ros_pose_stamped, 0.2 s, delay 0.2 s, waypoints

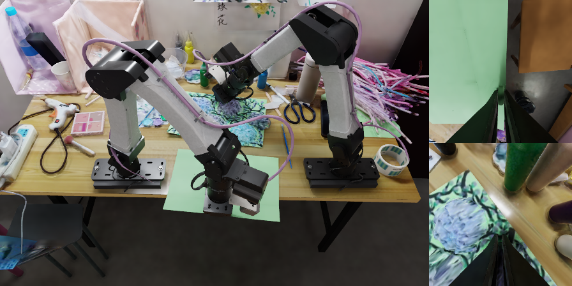R 308 40 16, 38 37 -85, 70 -71 0, 6. L -123 48 34, 0 2 -100, -99 12 0, 8. Camera -501 63 784, 62 -1 -78, -1 -100 0
right_pose: {position: {x: 0.3085, y: 0.0395, z: 0.0160}, orientation: {x: -0.890, y: -0.364, z: -0.255, w: 0.104}}
right_gripper: {position: 0.0061}
left_pose: {position: {x: -0.1227, y: 0.0483, z: 0.0344}, orientation: {x: -0.663, y: 0.749, z: 0.005, w: 0.006}}
left_gripper: {position: 0.0084}

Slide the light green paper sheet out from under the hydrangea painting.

right_pose: {position: {x: 0.3088, y: 0.0407, z: 0.0232}, orientation: {x: -0.892, y: -0.366, z: -0.246, w: 0.100}}
right_gripper: {position: 0.0058}
left_pose: {position: {x: -0.1118, y: 0.0473, z: 0.0596}, orientation: {x: -0.663, y: 0.748, z: 0.005, w: 0.008}}
left_gripper: {position: 0.0000}
